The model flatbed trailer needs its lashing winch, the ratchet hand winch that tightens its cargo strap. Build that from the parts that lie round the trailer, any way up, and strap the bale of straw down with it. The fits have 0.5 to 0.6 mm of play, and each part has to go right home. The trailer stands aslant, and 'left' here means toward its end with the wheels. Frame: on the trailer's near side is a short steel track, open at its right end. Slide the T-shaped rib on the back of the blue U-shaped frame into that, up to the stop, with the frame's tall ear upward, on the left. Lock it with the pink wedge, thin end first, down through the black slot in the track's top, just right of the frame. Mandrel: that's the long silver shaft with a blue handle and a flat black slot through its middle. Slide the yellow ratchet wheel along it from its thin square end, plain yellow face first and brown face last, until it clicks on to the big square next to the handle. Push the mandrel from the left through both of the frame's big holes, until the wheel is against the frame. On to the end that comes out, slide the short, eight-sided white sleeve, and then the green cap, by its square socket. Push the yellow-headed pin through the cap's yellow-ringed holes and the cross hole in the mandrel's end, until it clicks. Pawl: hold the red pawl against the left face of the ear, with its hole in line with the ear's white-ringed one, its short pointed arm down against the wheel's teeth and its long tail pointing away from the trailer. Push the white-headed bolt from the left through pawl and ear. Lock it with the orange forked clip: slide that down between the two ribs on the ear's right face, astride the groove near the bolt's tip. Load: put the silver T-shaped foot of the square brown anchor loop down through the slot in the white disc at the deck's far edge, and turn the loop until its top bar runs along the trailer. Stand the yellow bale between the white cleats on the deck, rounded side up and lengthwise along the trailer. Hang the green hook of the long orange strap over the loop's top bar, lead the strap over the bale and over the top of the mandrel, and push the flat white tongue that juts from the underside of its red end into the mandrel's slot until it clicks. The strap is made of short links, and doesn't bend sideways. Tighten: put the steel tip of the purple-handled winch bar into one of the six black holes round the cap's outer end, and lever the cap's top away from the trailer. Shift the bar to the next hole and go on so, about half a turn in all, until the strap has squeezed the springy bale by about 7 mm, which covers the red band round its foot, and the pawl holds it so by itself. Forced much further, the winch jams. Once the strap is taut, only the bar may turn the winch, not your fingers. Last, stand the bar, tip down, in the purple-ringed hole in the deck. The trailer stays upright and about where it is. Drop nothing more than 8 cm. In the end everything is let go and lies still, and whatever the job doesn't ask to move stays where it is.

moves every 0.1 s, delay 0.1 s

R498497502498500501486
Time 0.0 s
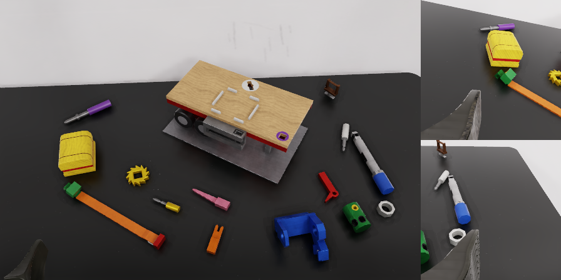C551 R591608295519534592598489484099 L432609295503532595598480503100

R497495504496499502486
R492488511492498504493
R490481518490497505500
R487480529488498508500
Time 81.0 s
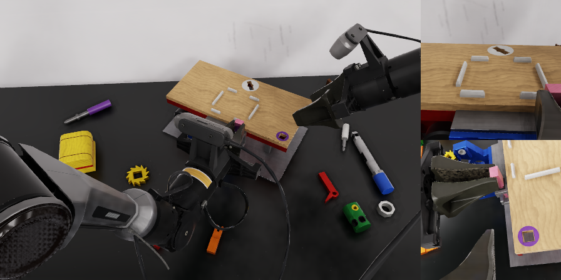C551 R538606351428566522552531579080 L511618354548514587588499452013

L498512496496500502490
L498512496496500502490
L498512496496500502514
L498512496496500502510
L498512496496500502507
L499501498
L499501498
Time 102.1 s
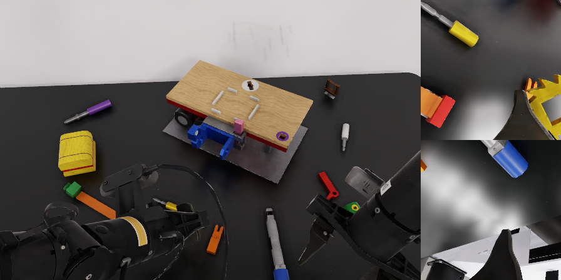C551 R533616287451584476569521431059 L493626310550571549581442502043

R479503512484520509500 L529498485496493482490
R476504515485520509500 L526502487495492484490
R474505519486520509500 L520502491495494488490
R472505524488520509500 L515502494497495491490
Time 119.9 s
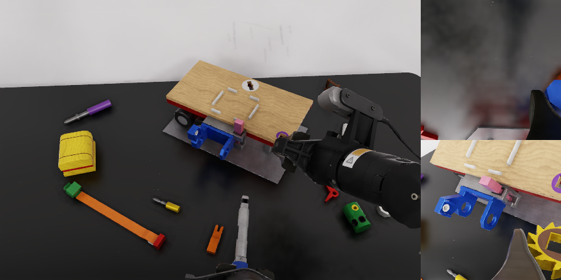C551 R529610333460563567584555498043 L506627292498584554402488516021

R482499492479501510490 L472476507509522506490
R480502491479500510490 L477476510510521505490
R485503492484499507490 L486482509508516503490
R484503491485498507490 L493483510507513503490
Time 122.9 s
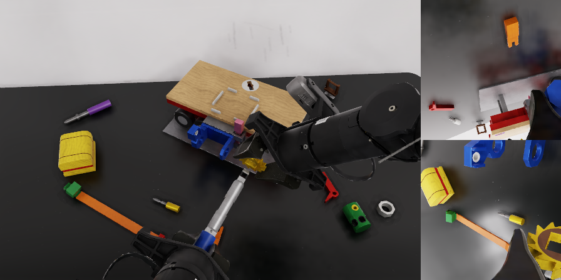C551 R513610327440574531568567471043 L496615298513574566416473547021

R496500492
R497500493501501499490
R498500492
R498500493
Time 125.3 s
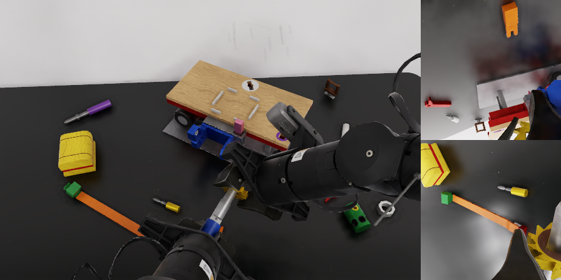C551 R505612317441574530569567471043 L498614303513574566416473547021

R500501495 L507499506
R500501495 L507499507
R501501495 L507499506
R501501495 L507499506
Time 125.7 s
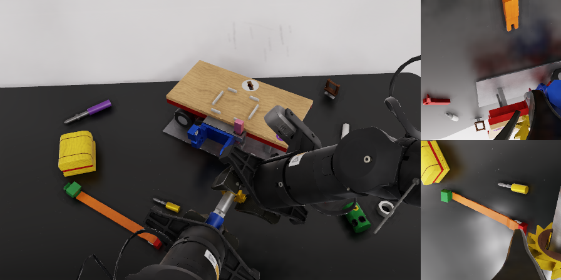C551 R504613316441574530569567471043 L499614305513574566416472547021

R500501494 L507499507
R500501495 L507499506
R500501494 L507499505
R499501493 L506499504
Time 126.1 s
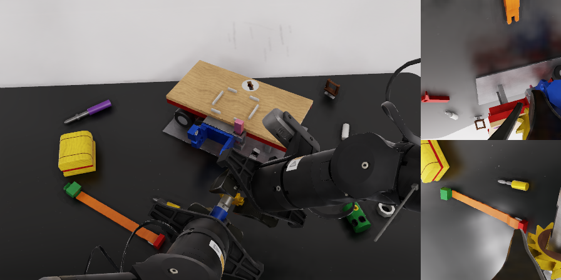C551 R504613314441575530569567471043 L500613307513574567416472547021

R498502491 L505500503
R498502491 L504500501
R500502493 L504500500
R501501494 L504500500
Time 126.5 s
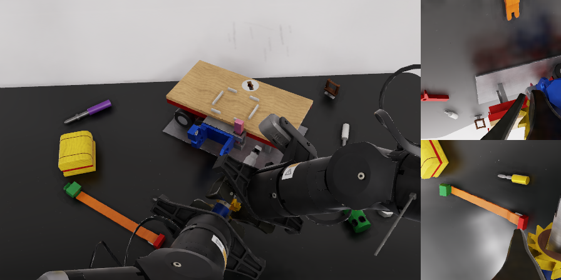C551 R502613313441575531569567471043 L501613308513574567416472547021

R500501494 L504500500
R500501494 L503500500
R500501495 L503500500
R500500495 L503499500
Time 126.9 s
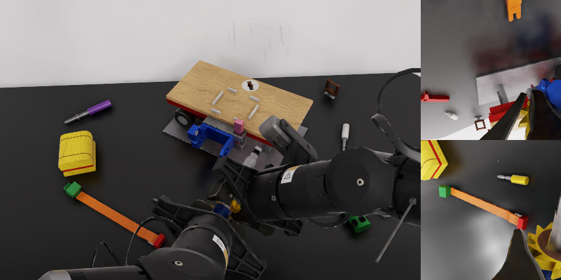C551 R503613312441575531569566470043 L501613308512574566416473547021

R500500495 L502499500
R500500495
R501500496
R501500496
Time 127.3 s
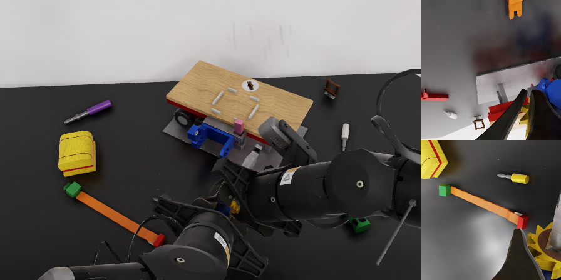C551 R502613312441574532569567471043 L502613308513574566415473546021

R501500497
R500501497
R500500497
R499500498
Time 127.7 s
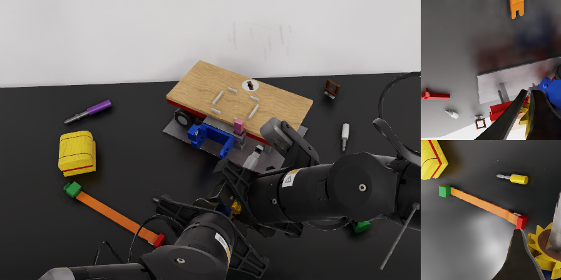C551 R503613312441574532569567471043 L502613308513574566416473547021

R499501498
R499500498
R499500498
R499500498
R499501498
hold
R498505488495497499490 L504495504502502499490
R498505488495497499490 L504495504502502499490
R498504490496497500490 L504495503
R498504490496497500490 L504495503
R498504490496497499490 L504495503
R498504490496498499490 L504495503
R498504490496498499490 L504495503
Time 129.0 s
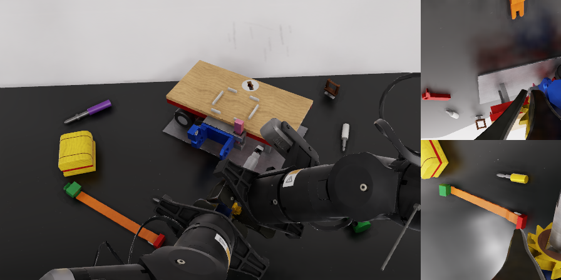C551 R503613312441574532568567470043 L502613308513574566416473547021

R498504490497497499490 L504495503
R498504490497497499490 L504495503
R501498502501500500490 L499501499500499500490
R503492514506503501490 L494506495497497501490
R503493513505502501514 L495506495497497501490
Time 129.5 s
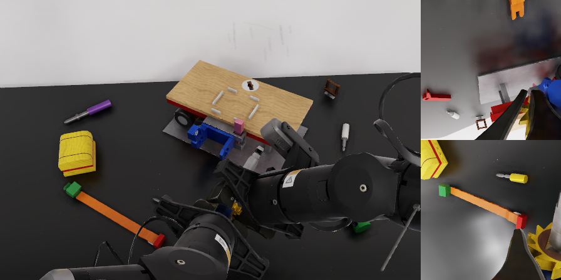C551 R503613311441574532568567471043 L502613308513574566416473547021

R503494511504502501513 L495505497498498501490
R503494511504503501511 L495505498498498502490
R503495511503503501500 L496504498
R503496511502504501500 L496503498
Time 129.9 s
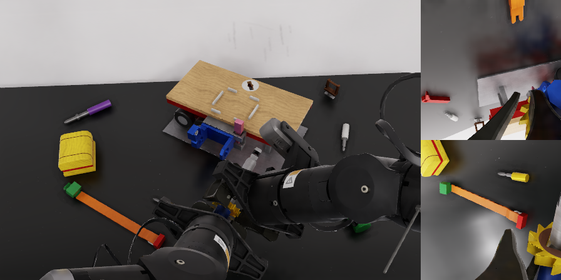C551 R503613311441574532569567472055 L501614307512575565415473546021

R503496512503503501500 L497503498
R504495510502503501500 L498503499
R505494507502502501500 L499502500
R507491502 L496502502500497499490
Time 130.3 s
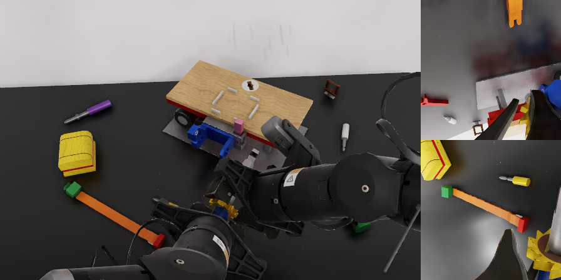C551 R503612313441573534568568472055 L501614307511576565415473545021

R509487499 L494501503499495498490
R516485499502501499500 L488500506498490496490
R521484498504501498500 L484499509496487494490
R526481504509501497500 L480498511495482491490
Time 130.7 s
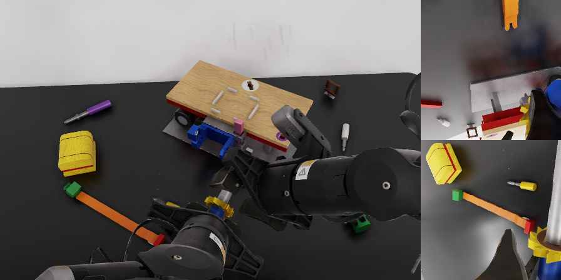C551 R507606313440571538567570475055 L498615308507577564411476540021

R529479510514501497500 L479496511495480489490
R531478517518501495500 L478496510495479488490
R531477521522501495500 L479496510496478488490
R530475523524500494500 L479496509496478488490
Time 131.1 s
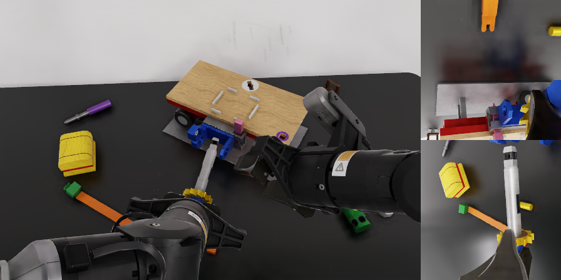C551 R516598317443565551569571487055 L490615312501580560403487520021

R529473523525500493500 L480497508495478488490
R528473522525500493500 L481496507495478487490
R527472521525500492500 L482496507496478487490
R525472519525499492500 L483495507497478487490
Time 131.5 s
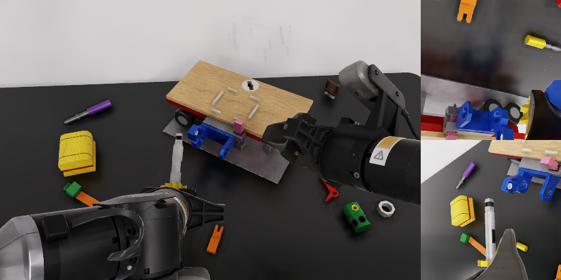C551 R524589324447553566574567506055 L483615315496584555400498496021

R523472518524499491500 L484495507497478487490
R521472516524499491500 L484496506497478487490
R520472515523498491500 L485495506497478487490
R517472514523497490500 L486495506497478487490
